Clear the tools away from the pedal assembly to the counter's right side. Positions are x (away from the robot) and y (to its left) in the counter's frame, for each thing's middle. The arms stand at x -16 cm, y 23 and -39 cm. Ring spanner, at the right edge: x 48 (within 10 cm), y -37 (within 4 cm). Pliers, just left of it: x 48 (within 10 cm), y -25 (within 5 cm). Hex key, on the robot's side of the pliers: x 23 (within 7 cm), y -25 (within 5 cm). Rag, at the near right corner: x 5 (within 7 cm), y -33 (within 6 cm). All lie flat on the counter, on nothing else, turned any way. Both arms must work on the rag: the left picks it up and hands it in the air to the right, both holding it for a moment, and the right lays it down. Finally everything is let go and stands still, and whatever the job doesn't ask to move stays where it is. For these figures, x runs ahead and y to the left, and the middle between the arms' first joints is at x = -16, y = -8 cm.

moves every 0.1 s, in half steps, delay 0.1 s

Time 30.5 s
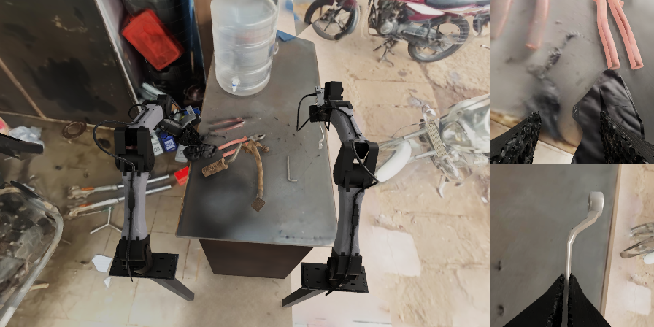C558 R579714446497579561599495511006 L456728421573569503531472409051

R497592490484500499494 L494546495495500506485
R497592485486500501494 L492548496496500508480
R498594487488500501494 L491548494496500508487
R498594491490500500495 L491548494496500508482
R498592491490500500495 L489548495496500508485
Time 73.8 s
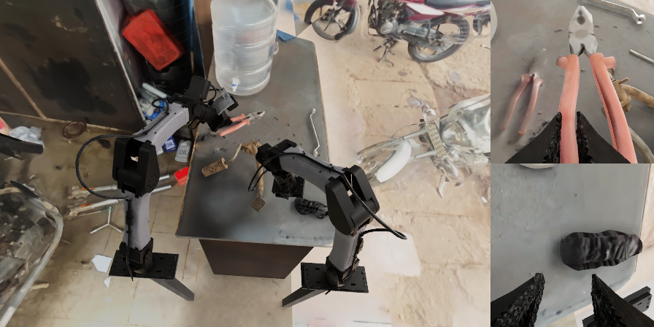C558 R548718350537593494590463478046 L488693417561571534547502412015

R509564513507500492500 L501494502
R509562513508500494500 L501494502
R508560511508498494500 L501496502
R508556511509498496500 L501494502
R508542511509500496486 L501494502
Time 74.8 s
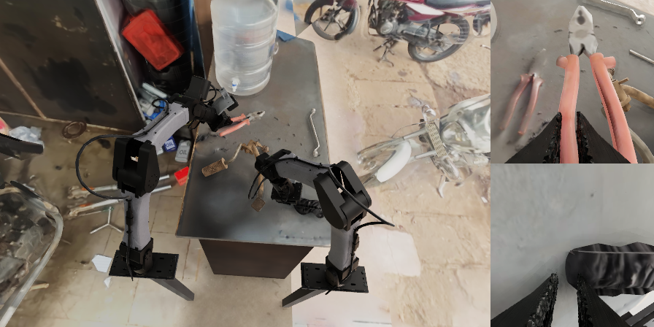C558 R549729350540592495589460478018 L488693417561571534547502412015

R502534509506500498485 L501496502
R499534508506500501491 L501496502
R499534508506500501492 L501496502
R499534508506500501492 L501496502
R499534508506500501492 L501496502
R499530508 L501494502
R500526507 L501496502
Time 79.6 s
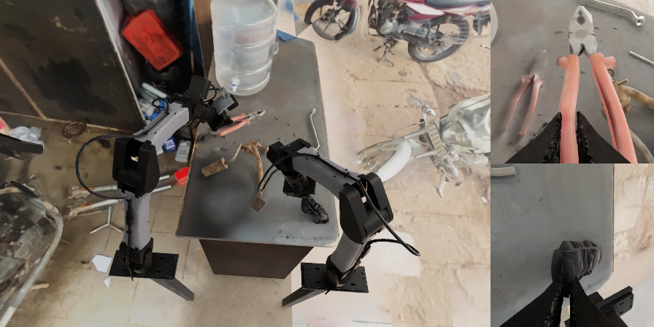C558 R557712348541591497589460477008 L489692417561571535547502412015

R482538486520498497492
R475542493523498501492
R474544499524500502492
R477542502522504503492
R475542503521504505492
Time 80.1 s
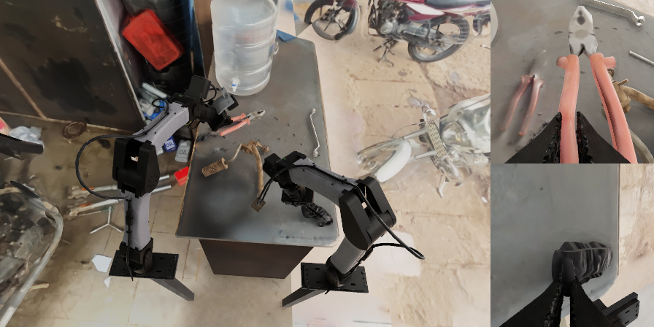C558 R556717345544590505588458478008 L489692417561571535547502412015

R475542506519504506492
R476544505515504507492
R479536505512504506492
R481536504511504505492
R483538500508504504492
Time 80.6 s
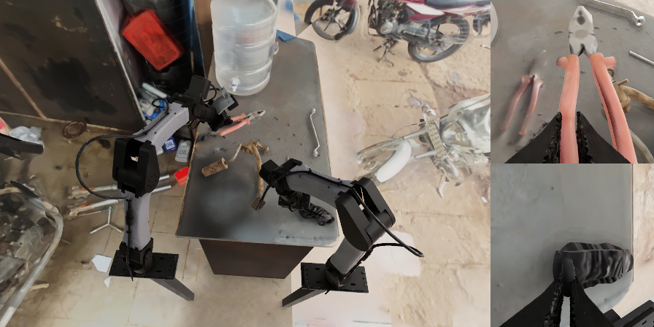C558 R554721345543590510588461475008 L489692417561571535547502412015

R484540499507502502492
R486536498
R486538498
R486540498
R488544497
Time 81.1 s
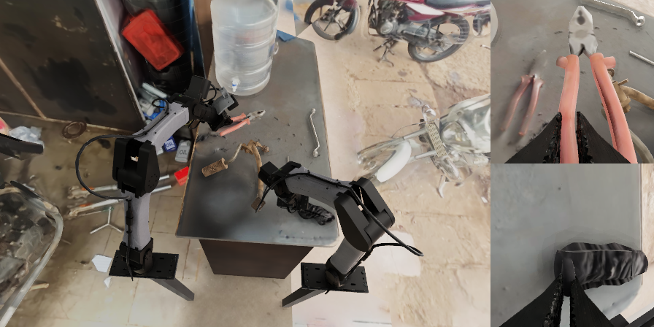C558 R553723345541590512589463473008 L489692417561571535547502412015

R488542497
R490536497
R490532497
R492530496
R492528496
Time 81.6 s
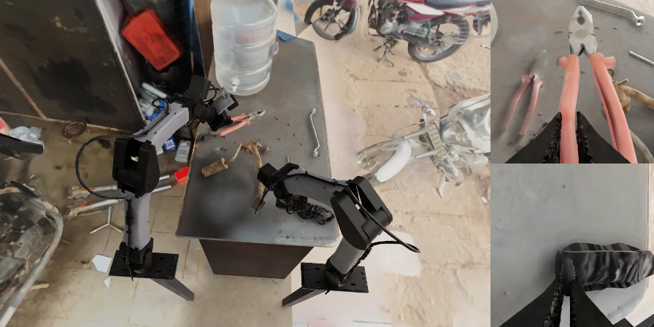C558 R552725345541590513589463473008 L489692417561571535547502412015

R492528496
R492528496
R494528495
R492528493
R494524495
R494520495
R494520495
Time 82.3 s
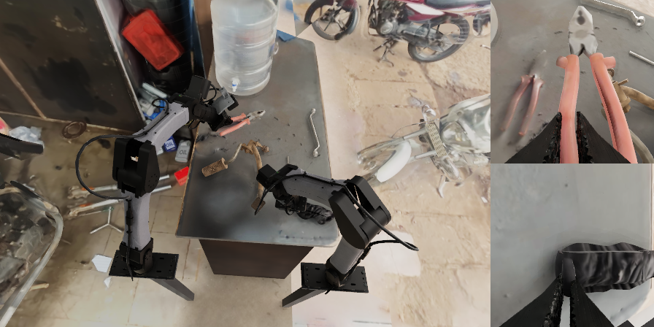C558 R552726345541590513589463473008 L489692417561571535547502412015

R494520495
R494520495
R494518495
R494518495
R496516495
R496514495
R496514495
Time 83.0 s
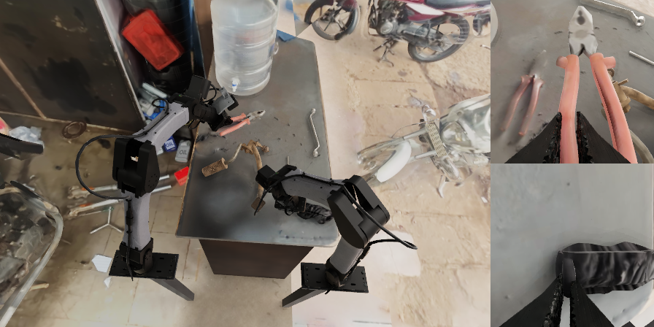C558 R552727345542590513589463473008 L489692417561571535547502412015

R496512495
R496514495
R496514495
R496512495
R496512495
R496512495
R496512495
R496512495
R498512497
R499510496
R499506496
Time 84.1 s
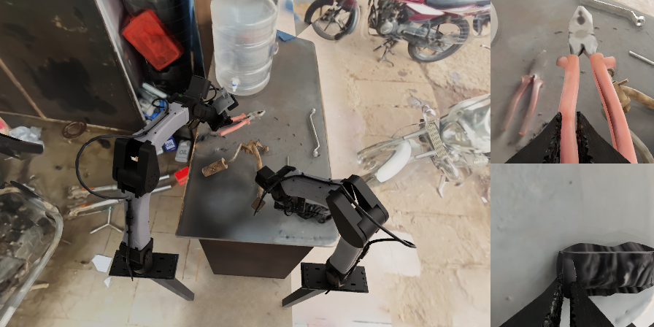C558 R551728345542590514589463472008 L489692417561571535547502412015

R500506497
R500506497
R499506496
R500506497
R500506497
R499506496
R499506496
R500506497
R500506497
R500506493499502506492
R498506491502502509492
R496504488503502518492
R494504482505502524492
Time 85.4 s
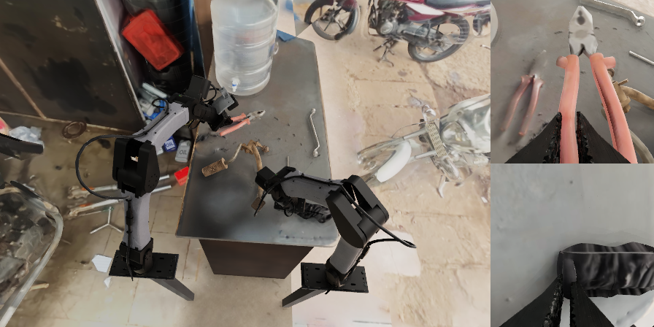C558 R551728345541590515589464472008 L489692417561571535547502412015

R492504476503502525492
R489504471499502523492
R486502471495502521492
R485502469495502521492
R482502469496500518492
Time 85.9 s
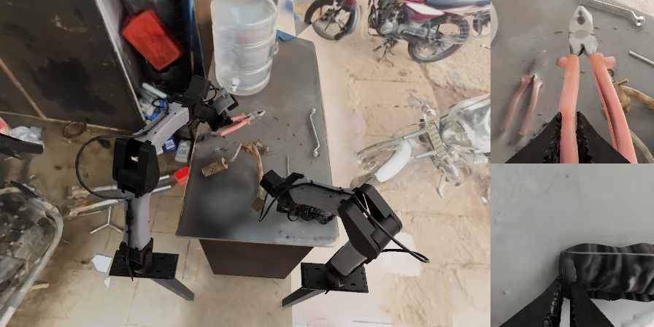C558 R552729343534592520591473470008 L489692417561571535547502412015

R482500469496500518492
R479500468496502518492
R480500470496502518492
R482500476495502516492
R483500480493502515492
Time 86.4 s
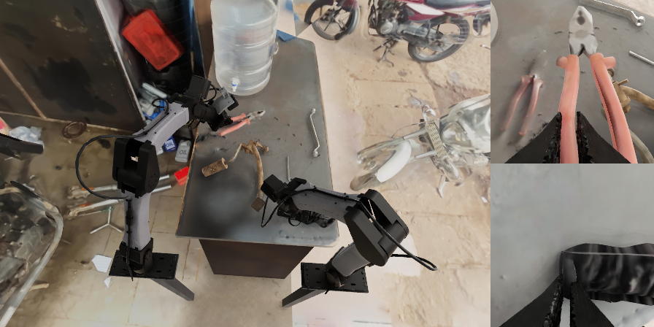C558 R551729340531593522592476470008 L489692417561571535547502412015

R484500485493502515492
R484500485495502514492
R484500485495502514492
R485500486495502514492
R485500486494502512492
R485500486494502512492
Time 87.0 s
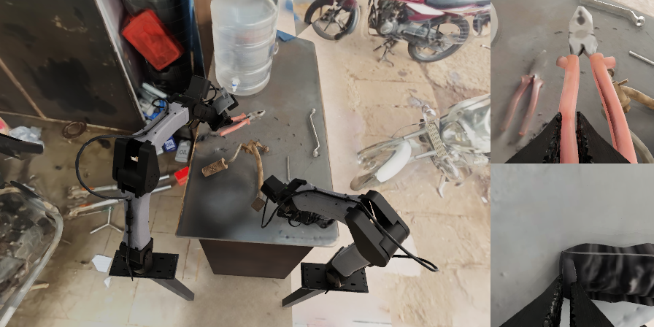C558 R551729340530593522592477470008 L489692417561571535547502412015

R485500486495502514492
R485500486495500514492
R485500486494500512492
R485500486494500512492
R485500486494500512492
R492498493498500507522 L501488492500508497490
R500496500500500500522 L504476485501516494490
R500496500500500500517 L510462470501530492490
R502496499 L515452457502542489490
R502482499 L519460441501552487490
R502470499 L519474431496558488490
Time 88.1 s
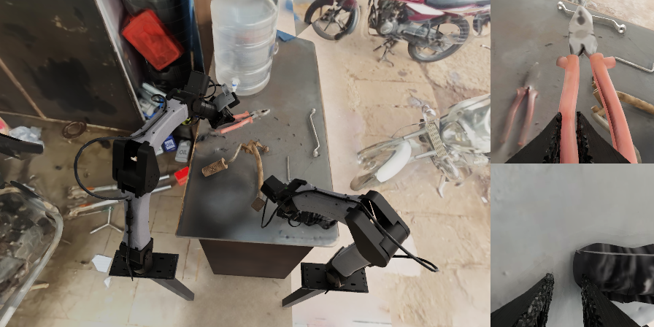C558 R551729339530593522593478470029 L492685414569567529536503407015

R502456499 L516496424493558490490
R500444500 L515514422490560490490
R498434501 L513542423487558492490
R498430501 L514560425482556493490
R500428503502490503536 L516568427481550494490
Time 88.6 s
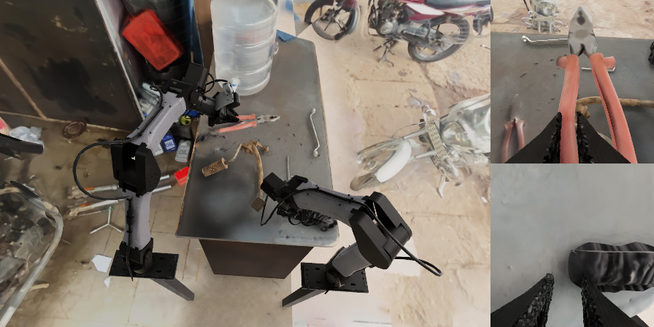C558 R550724339530593521592477470029 L496676404579560509504509401015

R501424502504480505536 L516564427480546493490
R499416506503466508519 L514560428481538494490
R498408511504454509500 L520558426480534493490
R495406516503446510500 L520562426478524497490
R495408516503442510500 L516568424474516499490
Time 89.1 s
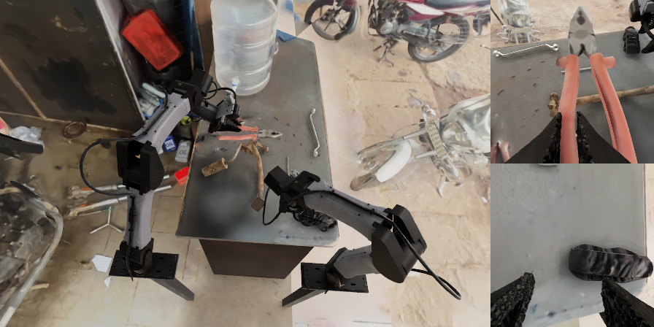C558 R549712341523593528597482482064 L499680396581558493483512402015

R492412516501440512500 L512556435477510499490
R489414515501438512500 L507524448486508495490
R487416517502438513500 L504498465492504493490
R485418516502438513500 L500494470491504494490
R483418515503436515500 L499500471486504495490
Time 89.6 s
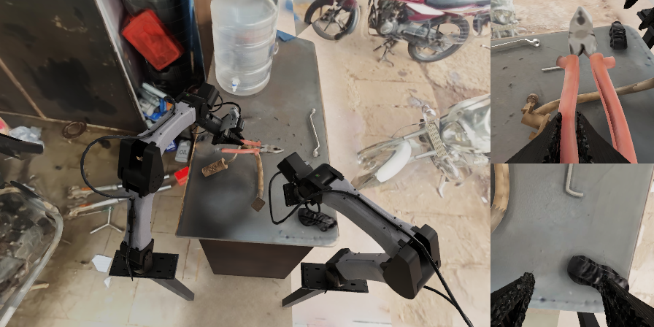C558 R548699345508594534598487513064 L501688390580559487479507403015

R482416516505434516500 L499510471483504497490
R480416517507434517500 L499512471483504497490
R477414517509434518500 L499512471483504497490
R473416517510432520500 L499512471483504497490
R471416518510432520500 L498512470482504499490
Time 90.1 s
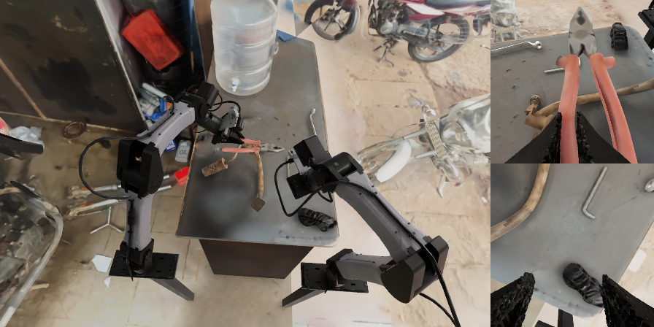C558 R547688348491594534590493543064 L501687390580558488479509403015

R469420522510432520500 L498512470482504499490
R466426525507432520500 L499512471483504497490
R464432529507432520500 L497512472483502497490
R462432530507430520500 L497512472483502500490
R460442534510432520500 L498510474484502499490
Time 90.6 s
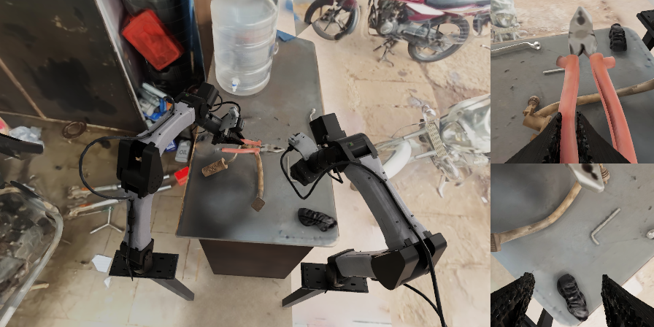C558 R544677355473592529571499570064 L502688390580558487478508403015

R458452538511434522500 L498506477486502498490
R460472537510438520500 L498506477486502498490
R462484536510442520500 L498506477486502498490
R465490533510448520500 L498506477486502498490
R466490532511452522500 L498506477486502498490
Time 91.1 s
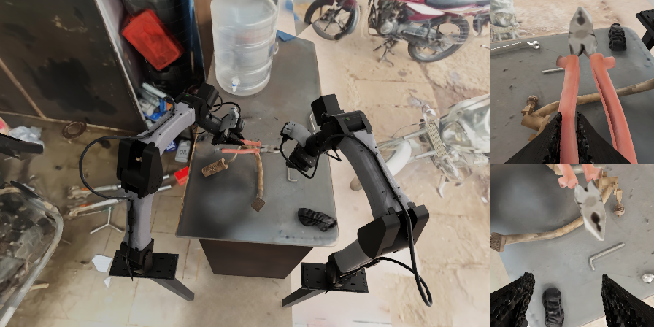C558 R539676364460590518546502589064 L502688389580558486478507403015

R474480522513464521500 L497504480487502499490
R475476521511468519500 L498500484490502500490
R478474521511472519500 L498500487493500500490
R479474523510476517500 L497500490494500502490
R483478517509482516500 L497500490494500502490
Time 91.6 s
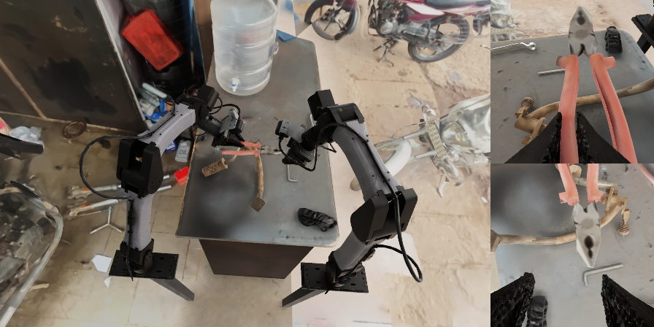C558 R536678369453587512529503596064 L502689388581556484478505403015

R483474515508486514500 L497500490494500502490
R483470517508490514500 L497500490494500502490
R484470519508490514500 L497500490494500502490
R485474516505492514500 L497500490494500502490
R483474515505492514500 L497500490494500502490
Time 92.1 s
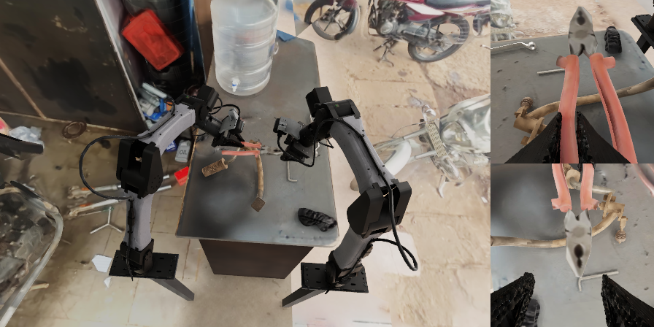C558 R534679372452587511525502597064 L502689388581556484478504403015

R484474509505492514500 L498500491
R486472505505492514500 L498502491
R488472501505492514500 L498502494
R488472501507492512500 L499502496
R488472501507494512500 L498502497
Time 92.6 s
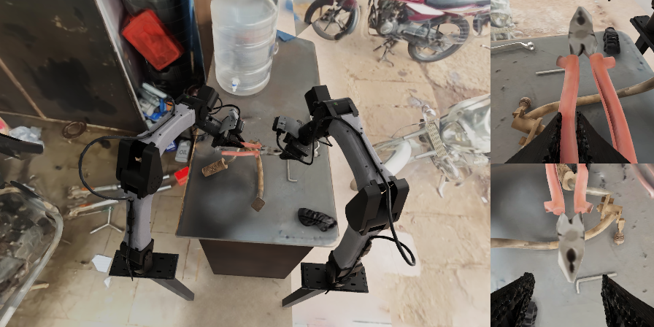C558 R534679373451587511525502597064 L502688387581556483478503403015

R488472501505494514500
R488472501505494514500
R488472501507494512500
R488472501507494512500
R488472501507494512500
R488472501507494512500
R490472500507494512500
R491474502505494511500
R494476502506496508500
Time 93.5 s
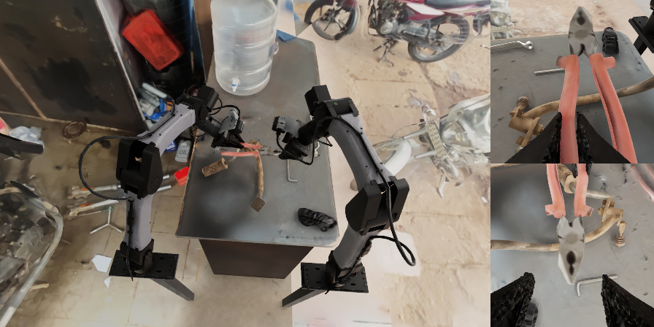C558 R533678373449586510524503597064 L501688387581556483478502403015

R497480502505496506500
R498484501504496505500
R498484501504498505500
R500486500502498506500
R500488500
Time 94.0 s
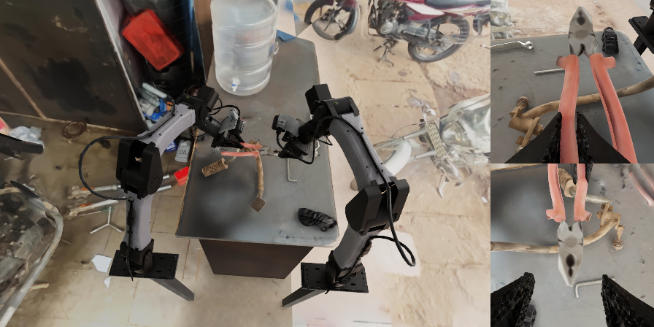C558 R532677374448585511523501597064 L501688386581556483478502403015

R500488500
R500488500
R501488502
R501488502
R501488502
R501488502
R501488502
R500492500
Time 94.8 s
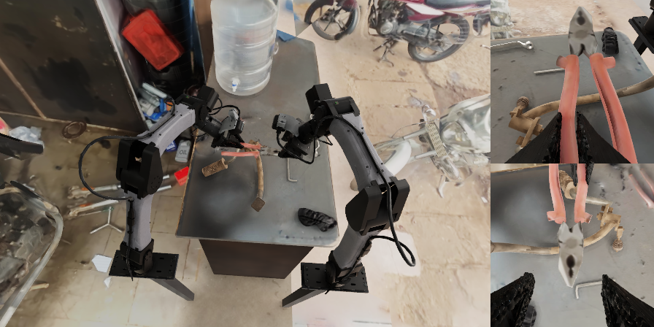C558 R532676374447584511523501597064 L501688386581556483478502403015

R502494499
R502494499
R502494499
R502494499
R502494499
R502494499
R500496500
R500496500
R500496500
R500496500
R484508505500496500500
R466520508502494499500
R452534513502492499500
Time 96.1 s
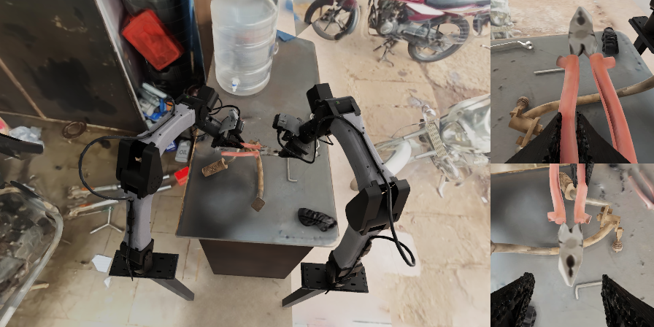C558 R532676374447584511522502597064 L501688386581556483478502403015

R446540515502492499500
R456538518
R467540516
R475538516
R476538515
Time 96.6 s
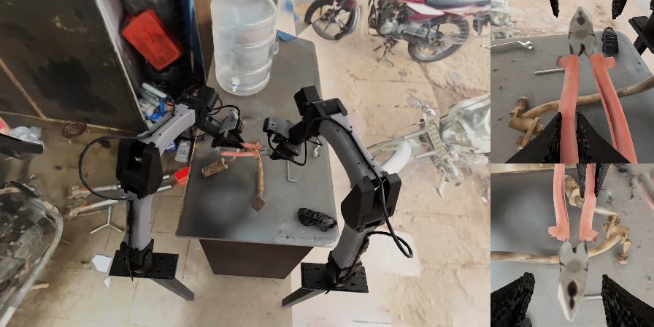C558 R525681374446584507517502599064 L501688386581556483478502403015

R478534514
R481532514
R482532513
R482534513
R481536511
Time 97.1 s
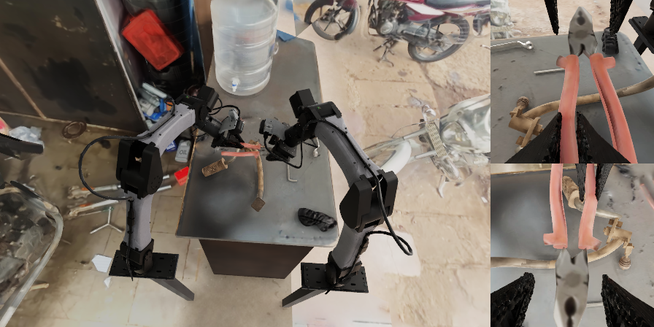C558 R523684375446584508517502599064 L501688386581556483478502403015

R484532512
R488526511502504496460
R490522510502504496460
R492520509502504496460
R492520503499502498467
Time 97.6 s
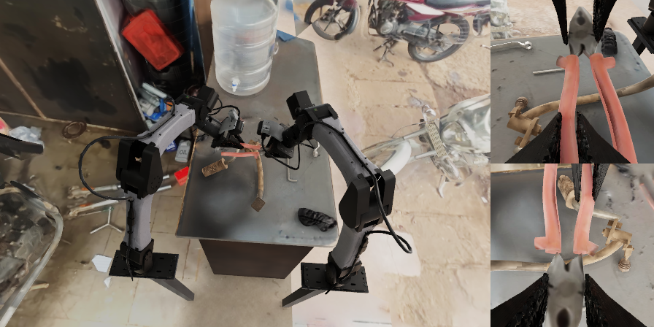C558 R522686376446584509517501598034 L501688386581556482477502403015

R492520503499502498467
R492520503499502498467
R492520503
R492520503
R492518503
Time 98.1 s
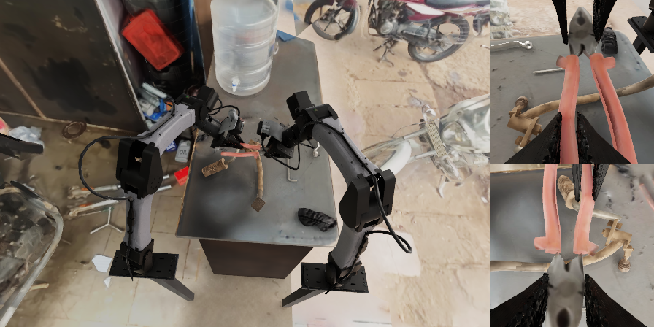C558 R521686376446583509517501599033 L501689386580557482477502403015

R494516502
R497514500496504495490 L504498499
R496514498496504495490 L504498499
R497512500496504495490 L504498499
R497512500496504495490 L504498499
R496512498496504495490 L504498499
R497512500496504495490 L504496499
R497512500496504495490 L504496499
R497512500496504495490 L504498499
R497512500496504495490 L504498499
R497512500496502495490 L504496499
R497512500496502495490 L504498499499500498516
R497512500 L504498499499500498516
R497512500 L503498498499500498514
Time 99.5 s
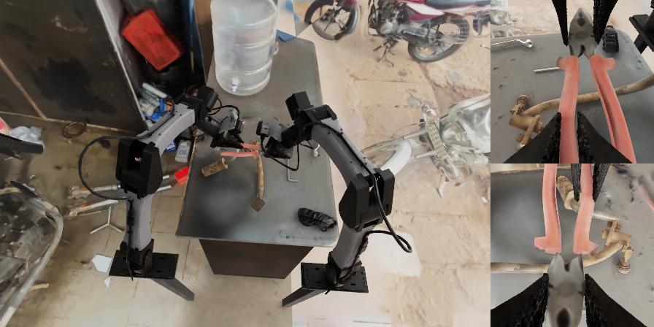C558 R521688376447584509518501598033 L501688386581556482478501403023

R500490500 L498508504504500505500
R500466503509500508490 L495514506504500509500
R496462501508498511490 L493518508507498512500
R515452497508498511490 L481502511507498512500
R535440494511496512490 L469488512508498514500
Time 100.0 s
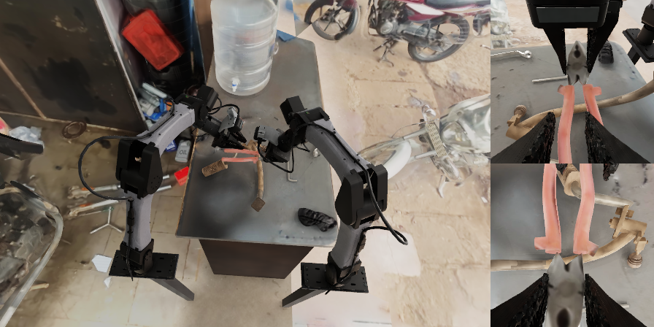C558 R521694376452587506520505598033 L502686386584551480477500403030

R558430505511504512490 L456468518508498514500
R577418513514514512490 L445464513503498515500
R573418538519524516490 L423480510498488521500
R557418557523528518490 L408502503492478526500
R535424558525526517490 L413520497490478530500
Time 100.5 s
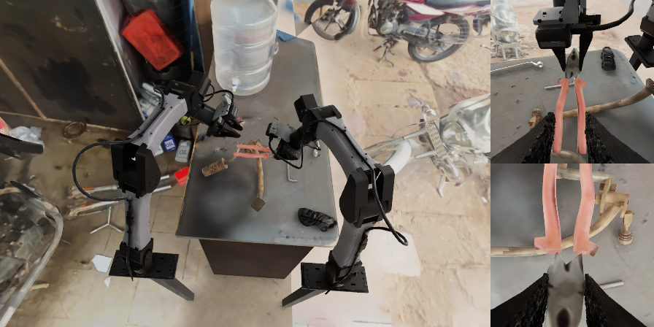C558 R532694379453588509531507595033 L498672388586549485479506402030

R526432575526530515490 L407522491491470532500
R524442594531536515490 L398528493490464537500
R521444589531532515490 L408542496490466537500
R525458601531538515490 L404544508493464538500
R529472608528542514490 L403552509491460539500
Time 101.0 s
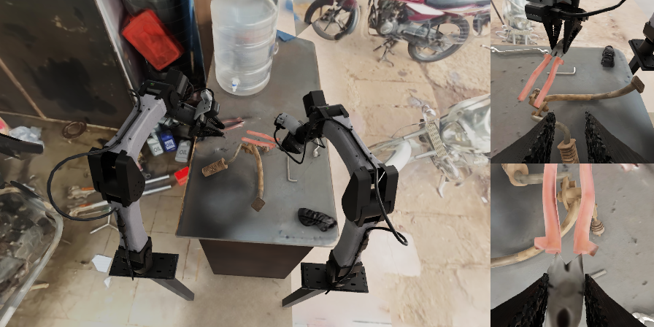C558 R537693388455587521549505587033 L484667385585553495494499400030

R523474592525534511490 L417556512493466538500
R528484596525538511490 L413552514494466536500
R531486599527544510490 L411550513497466537500
R527476587527536510490 L421554514496470535500
R529480598530540510490 L416552514496470535500
